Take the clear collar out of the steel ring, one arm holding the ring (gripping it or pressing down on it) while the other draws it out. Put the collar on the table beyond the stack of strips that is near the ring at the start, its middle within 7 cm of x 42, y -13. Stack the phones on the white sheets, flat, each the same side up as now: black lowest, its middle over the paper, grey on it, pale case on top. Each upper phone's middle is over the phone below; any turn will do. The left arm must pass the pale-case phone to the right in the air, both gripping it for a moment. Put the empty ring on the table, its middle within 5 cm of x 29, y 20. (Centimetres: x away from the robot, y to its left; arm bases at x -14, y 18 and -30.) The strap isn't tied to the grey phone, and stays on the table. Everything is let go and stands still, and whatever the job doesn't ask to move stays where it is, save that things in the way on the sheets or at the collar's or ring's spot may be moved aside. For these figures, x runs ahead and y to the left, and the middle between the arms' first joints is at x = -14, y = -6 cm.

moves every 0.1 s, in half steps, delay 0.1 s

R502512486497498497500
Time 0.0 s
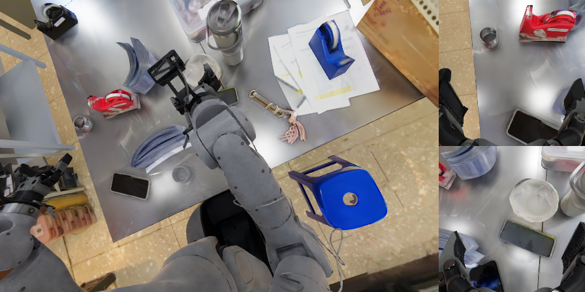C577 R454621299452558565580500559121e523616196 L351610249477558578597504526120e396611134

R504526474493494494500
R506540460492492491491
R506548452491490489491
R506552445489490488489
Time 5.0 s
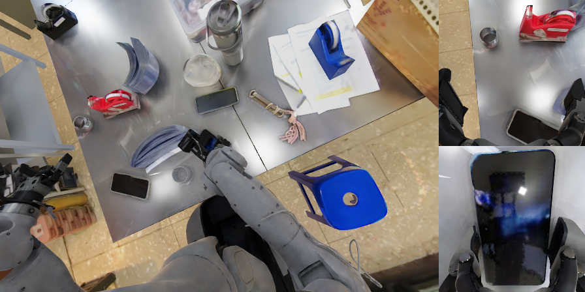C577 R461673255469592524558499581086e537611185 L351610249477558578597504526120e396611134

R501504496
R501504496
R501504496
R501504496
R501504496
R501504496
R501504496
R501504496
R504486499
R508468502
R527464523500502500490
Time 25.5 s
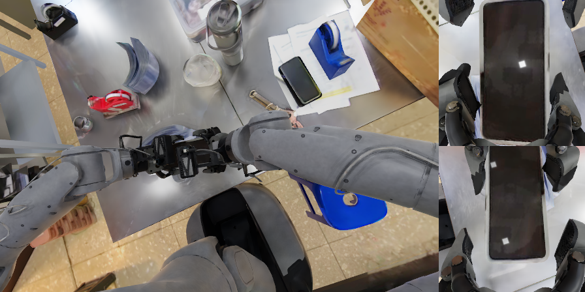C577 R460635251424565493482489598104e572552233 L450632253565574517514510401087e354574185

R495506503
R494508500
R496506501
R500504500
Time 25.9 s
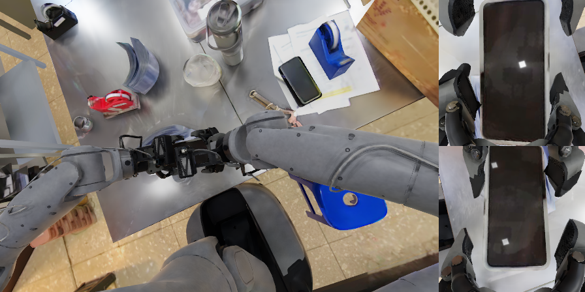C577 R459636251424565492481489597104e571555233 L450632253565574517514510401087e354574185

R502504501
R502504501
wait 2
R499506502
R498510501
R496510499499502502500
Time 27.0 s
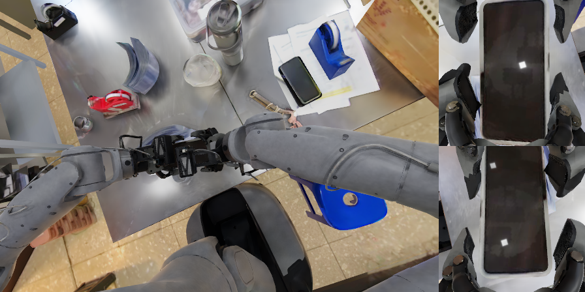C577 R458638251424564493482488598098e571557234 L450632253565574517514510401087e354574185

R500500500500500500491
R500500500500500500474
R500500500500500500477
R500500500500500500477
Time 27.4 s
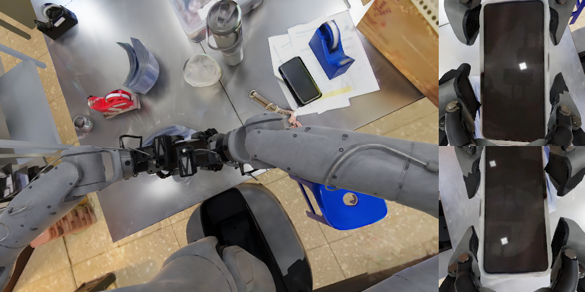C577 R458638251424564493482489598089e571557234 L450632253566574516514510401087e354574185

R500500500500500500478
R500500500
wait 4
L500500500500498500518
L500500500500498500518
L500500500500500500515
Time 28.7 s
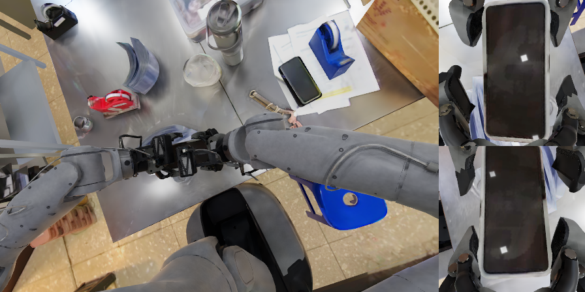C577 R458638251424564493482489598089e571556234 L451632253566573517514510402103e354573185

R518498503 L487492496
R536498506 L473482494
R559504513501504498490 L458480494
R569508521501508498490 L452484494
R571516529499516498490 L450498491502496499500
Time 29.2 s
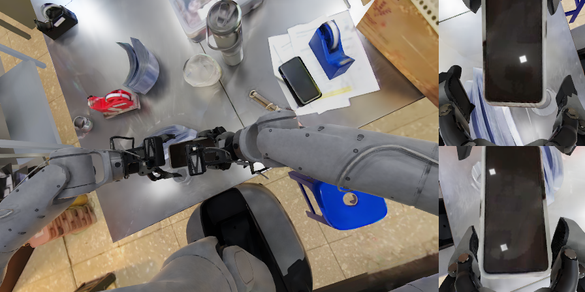C577 R465638253423563494483488598089e573551232 L445629252565574517514510401103e350572182

R568518537499522498490 L452508488503492497500
R563520540499526498490 L467522478504480493500
R561520541501528496490 L483530474506468487500
R559520541501528498490 L495534461506466485500
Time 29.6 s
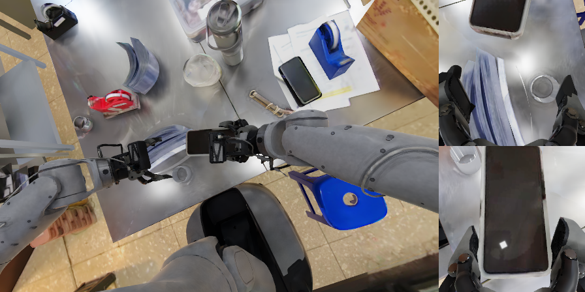C577 R477641260423564506499489599089e574544229 L436631250566570527526513404103e345572172

R559520541499528498490 L495534461506466487500
R560522543499528498490 L497532460504468487500
R560520543501528498490 L497532461505468485500e501534425
R561520541501528498490 L495534461506468485495e508534425
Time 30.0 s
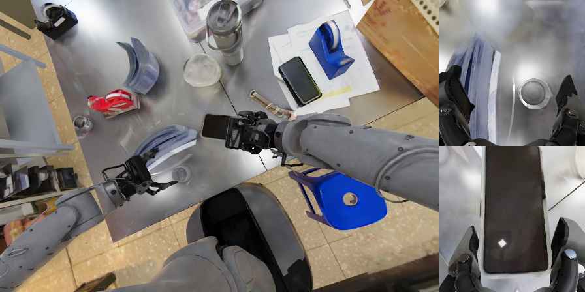C577 R488644269426564522519489598089e575541228 L434637244563562547550514415103e342578158

R559520541499528498490 L497534461506466485495
R559520541499528498490 L497534461504466487491
R558520542501528498490 L499534460504468487494
R558520542501528498490 L497534461506468487489
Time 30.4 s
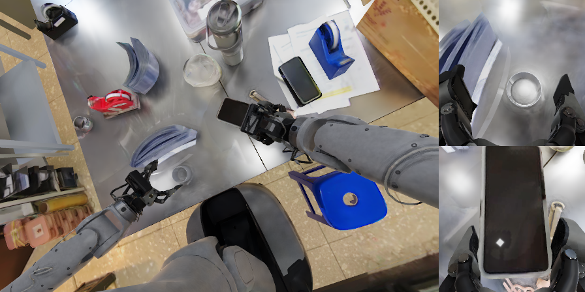C577 R499648278433565536538489592089e575540228 L432644238554553566572513431096e345584145

R558520542500528500490 L497536460506466485492
R555518539500528500490 L497536461504466487487
R557520540501528498490 L501536463504470487491
R554520541500528500490 L502526471503476489491
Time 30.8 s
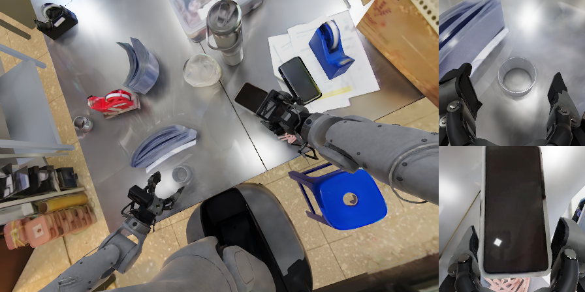C577 R510652287442565549556488582089e575541228 L429650231540544580587508452082e350589136

R554520541500528500490 L499524477502480492495
R554518541501528498490 L498514487502484494495
R554518541501528498490 L499514489502488494500
R554516543500526500490 L499506496501494496500
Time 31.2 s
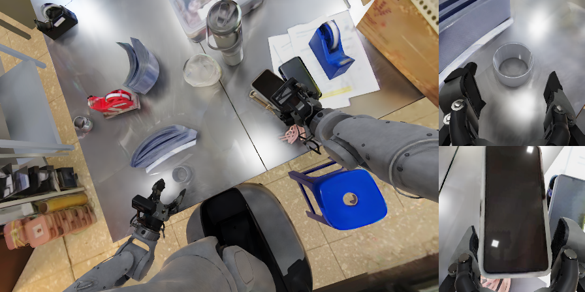C577 R521656295454566560572488568089e575543228 L429654227531540586593505464074e354593132

R554516543500526500490 L501504498
R533508529502516501490
R527510523502514501490
R532512526500518500490
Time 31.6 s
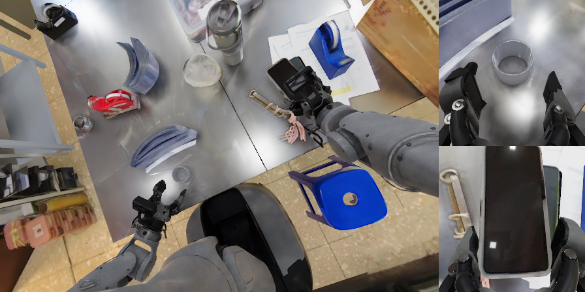C577 R529659302463565566582488557089e574546229 L429654226530540587594504466074e355594131

R534512527501516498490
R523512521501512498490
R514516515500508500490
R509514513502506501490
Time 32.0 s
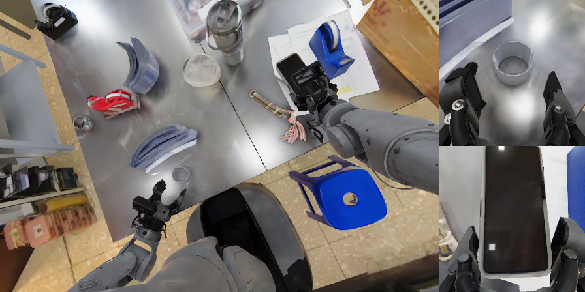C577 R535662306471566569587488548089e574549230 L429654227530540587594504466074e355594131

R505508510
R505510506
R505512504
R504514501
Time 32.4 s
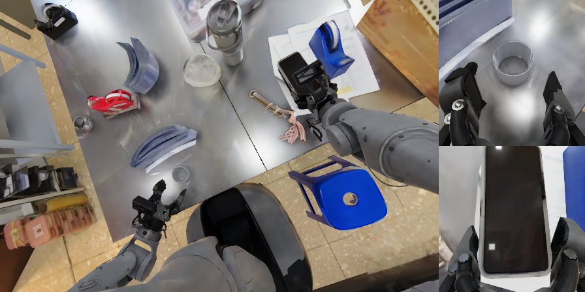C577 R536664308472565571588488546089e573551231 L429654227530540587594504466074e355594131

R500510500
R500510500
R500512500
R501510498
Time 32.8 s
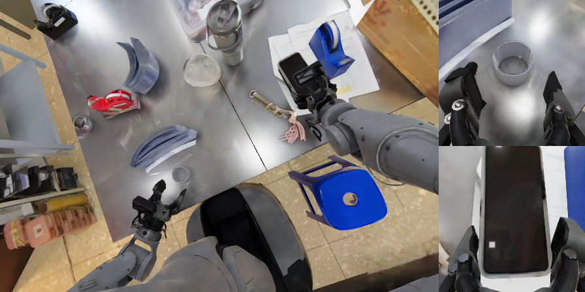C577 R536666309472565571588488546089e573553231 L429654227530540587594504466074e355594131

R501506498
R501502498
hold
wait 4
R501502498498502499518
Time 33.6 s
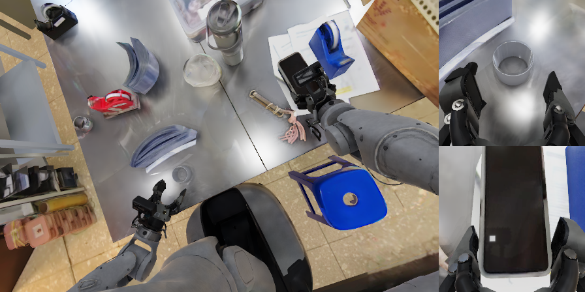C577 R536666309472565571588488546089e573554231 L429654227530540587594504466074e355594131

R501502498498502499518
R500500500500500500515
hold
hold
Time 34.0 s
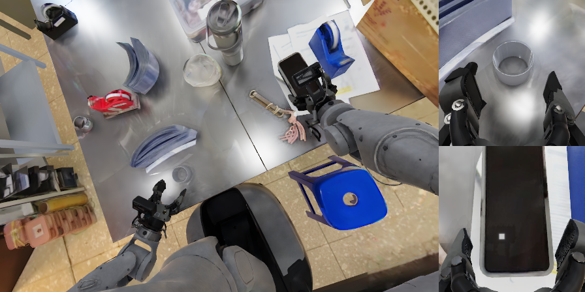C577 R536667308472566570588488546106e573553231 L429654227530540587594504466074e355594131

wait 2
R498480499
R497462497
R475454486498496499495
R455458476497494497495
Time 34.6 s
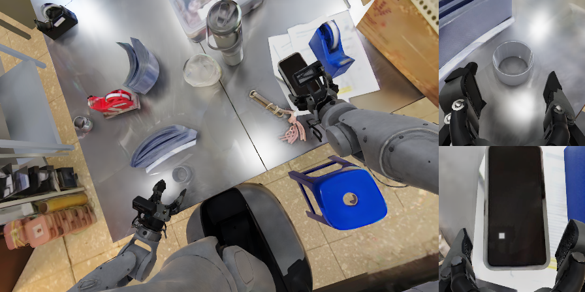C577 R536663307473566570588488546105e574550230 L429654227530540587594504466074e355594131

R438470469496492499491
R435482466496490499494
R433488465496490499491
R431488465496490499494
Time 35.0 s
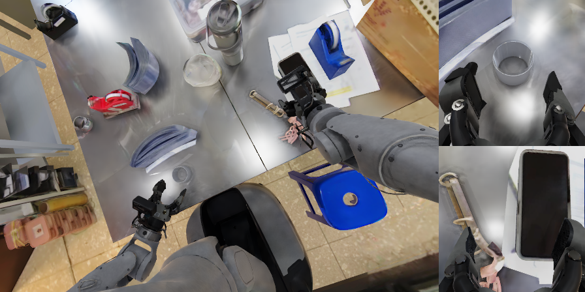C577 R525658300470569566585487551096e574546229 L429654227530540587594504466074e355594131

R431486465496490499490
R434488463496490499493
R434488463494490498490 L503508509
R432488463494490498494 L507518519
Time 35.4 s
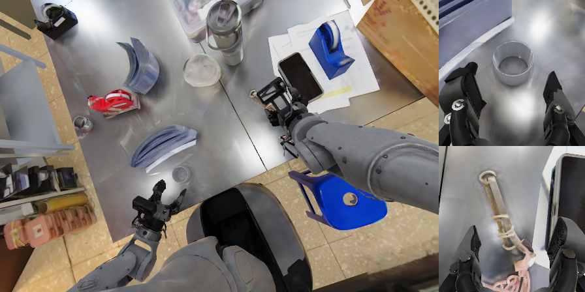C577 R513657292468572561581487557085e574546229 L429654227530540587594503466074e356594131

R429486466496490499491 L508524528
R429488464496490499494 L509526532
R429488464496490499491 L508520529
R428488462496490501493 L507514527
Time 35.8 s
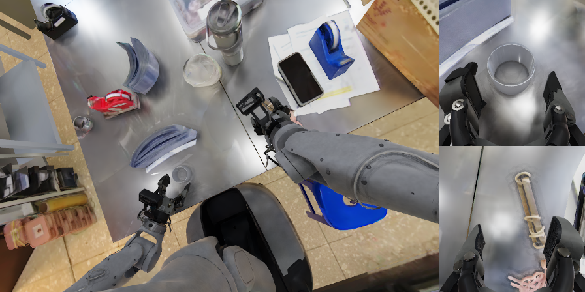C577 R501655285467575557577487563075e574548230 L431659232530540587594503466074e359598135

R428486462496490501490 L504510522
R430488462494488498493 L503508518
R427486464494488498491 L502506513
R429486466496490501494 L501504511
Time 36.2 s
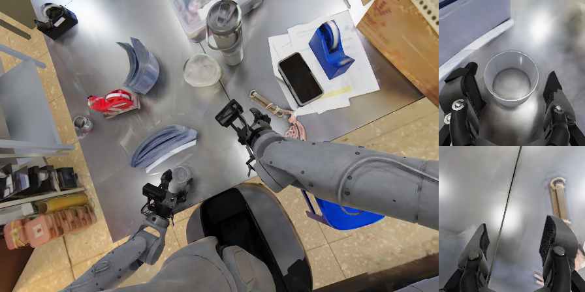C577 R489654277465579551571488569064e573553232 L433661235530540587594503466074e361600137

R427488464496490501491 L500502506500500500490
R430490462496490499493 L499502504499500502490
R426490461496488501490 L498502501499500502481
R427490459494488500493 L498500501502500501486
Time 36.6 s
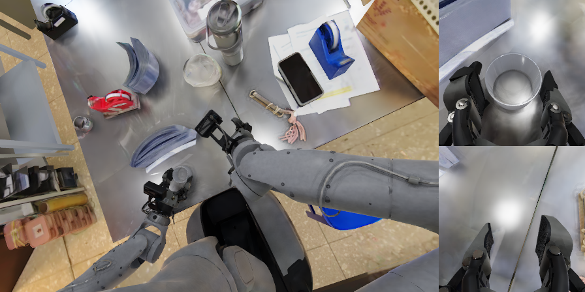C577 R477652269463581545566488574053e570560234 L433661237530540587594503466065e362600138

R430494460494488498491 L498500499502500501487
R429494458494488498494e471560508 L500502500500502500487
R429496458492486498490e467562507 L500502500500502500487
R428498455492486500493
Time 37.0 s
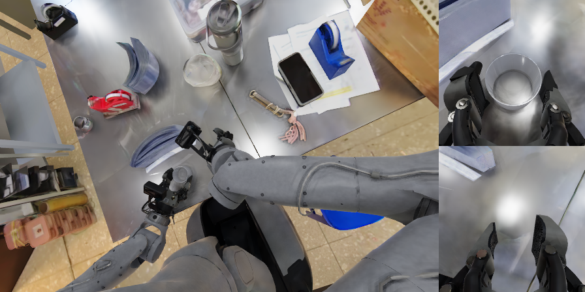C577 R465652261463584539559489580042e564570237 L433661237530540587594503466064e362600138

R430500456492486500490
R431502458492486498493
R433504459492486498490
R431506458492484498494
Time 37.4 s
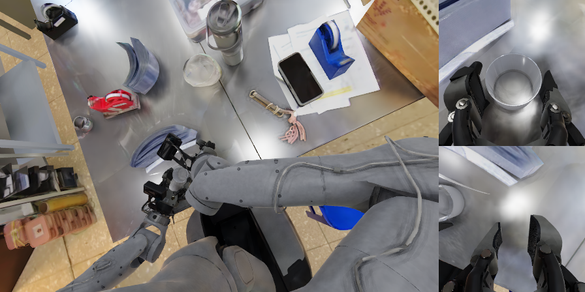C577 R453653253462587530551493586031e555581240 L433661237530540587594503466064e362600138

R437506460492484498491
R445504467492486498493e451540504
R457504475494490498500e463532499
R465504479496494499495
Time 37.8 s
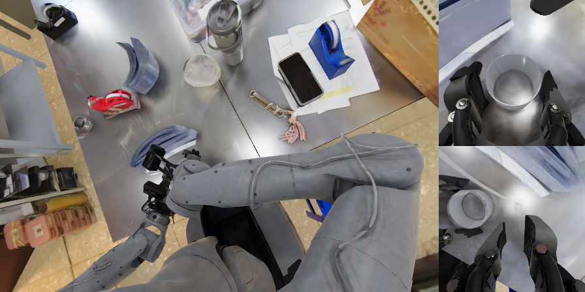C577 R442654245462590521542496591021e546588242 L433661237530540587594503466064e362600138

R472504481496494499500
R475502484496494499500
R484500491
R486500492498496499500
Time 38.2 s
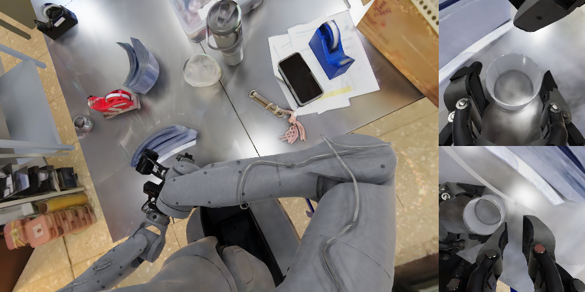C577 R438655242462591518539498592017e540591243 L433661237530540587594503466064e362600138

R486502492
R484502491498496499500
R490502493
R491500495500496500500
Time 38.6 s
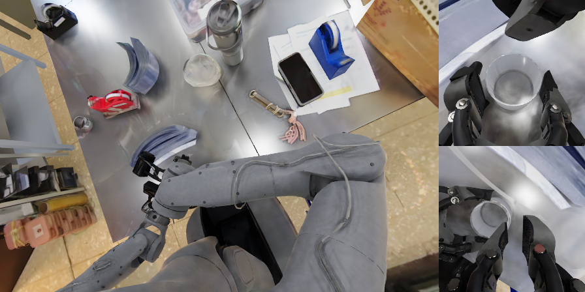C577 R435655240462591516537499593017e538592243 L433661237530540587594503466064e362600138

R490502493
R491500495
R497500497
hold
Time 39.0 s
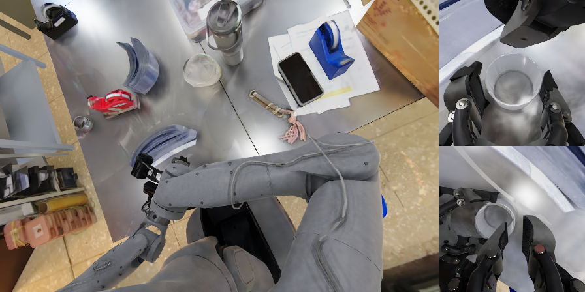C577 R434656239462591515535499594017e537593243 L433661237530540587594503466064e362600138

hold
R499510498
R499518496
R502520494
R502512494
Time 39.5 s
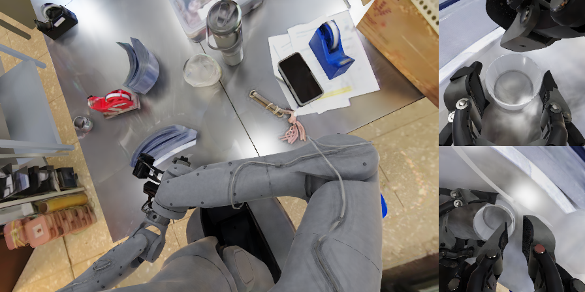C577 R434658239462591516535499594017e537593243 L433661237530540587594503466064e362600138

R499510496
R499512498
R499516498
R501514498
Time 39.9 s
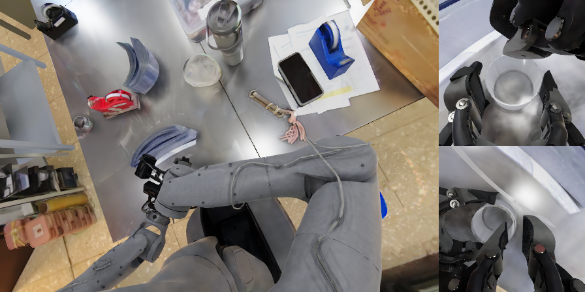C577 R434660239462591516536499593017e537594242 L433661237530540587594503466064e362600138

R499514496
R499508498498498499495
R499504498498498499495
R500500500500500500494
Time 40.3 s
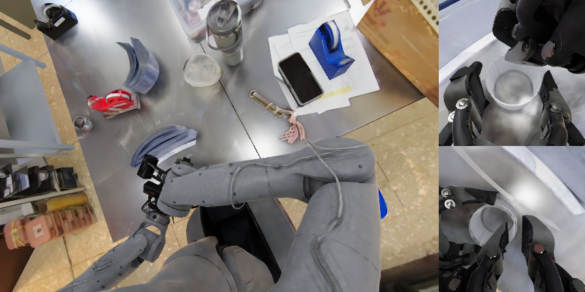C577 R435662238462591515535499594014e537595242 L433661237530540587594503466064e362600138

hold
hold
hold
hold
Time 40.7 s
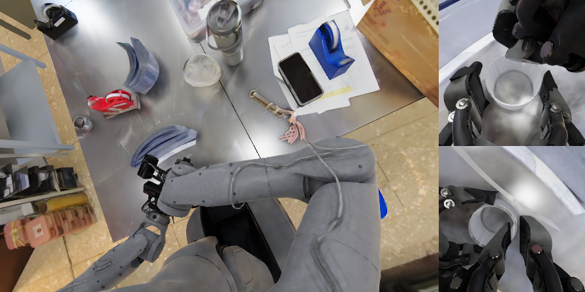C577 R435662238462591515535499594010e537595242 L433661237530540587594503466064e362600138

hold
R498498499500500500495
R498498499500500500495
R498500499500500500495
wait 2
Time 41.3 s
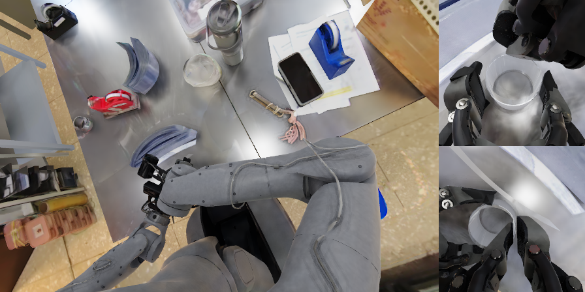C577 R435662239463592515535499594004e536595242 L433661237530539587594504466064e362600138

hold
R499498498500500500507
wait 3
R499496498
R499492498
R498482499
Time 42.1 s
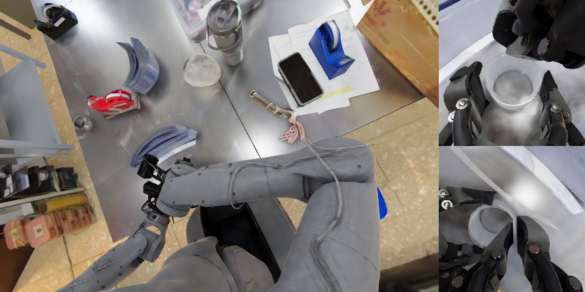C577 R435662239463592515536499593004e536595242 L433661237530539587594504466064e362600138

R498472499
R498458499
R496446499 L499504498
R500452506 L499506498
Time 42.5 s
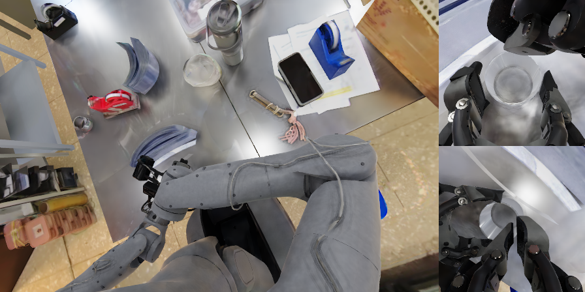C577 R434656237463592514534500594002e536593243 L433660237531538587594504465064e362600138

R505462512500502500507 L499506498
R505480512 L499506498
R504496514 L499506498
R505504510 L499506498
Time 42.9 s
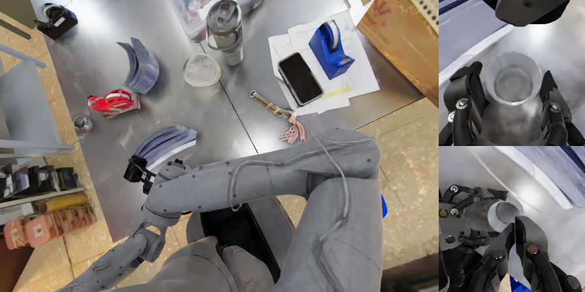C577 R434649237461591514534500594000e536592245 L433660237531539587594504465064e362600138

R506504508 L499506498
R506504508 L499506498
R505504510 L499506498
R504504507 L499506498
R503502505 L499506498
L499506498
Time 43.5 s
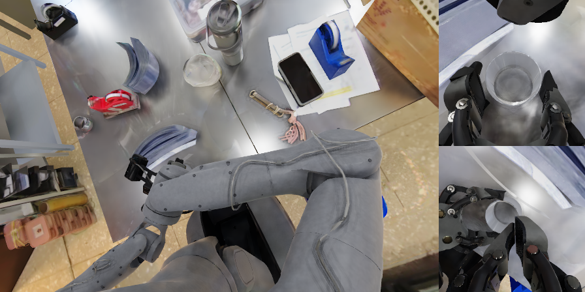C577 R434650238462591514535500594000e536592245 L433660237531539587594504465064e362600138

L499506498
L499506498
L499506498
R499508502502500501514 L499506498498498501507
R500518500500500500507 L499506498
R501524496498500499505 L501504496498500499514
R502522494 L503502497500500500505
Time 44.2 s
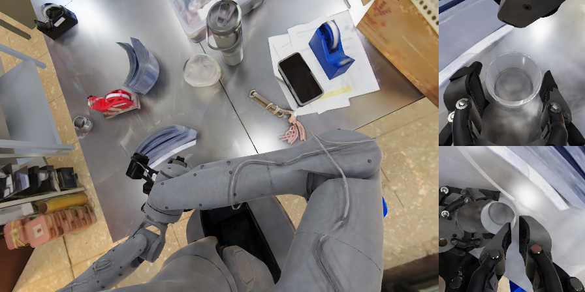C577 R434651239462591515536499593008e536592244 L432661237530540587594504466066e362600138

R500518492
R500516492500498500505 L502496501
R500516494500498500505 L503494503
R500512494 L503496503
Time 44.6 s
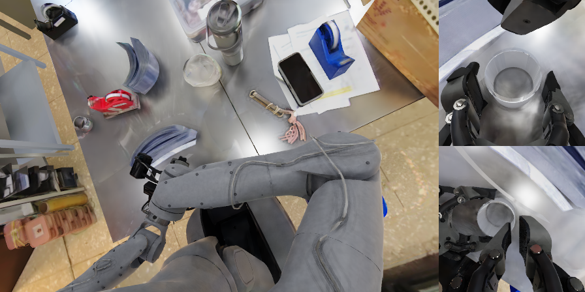C577 R434655239462591515536499593010e537593243 L432662236529540587594504466070e362600138

R500510494 L501496502
R498510493
R500508494 L500498500500500500492
R500504494 L500500500500500500492
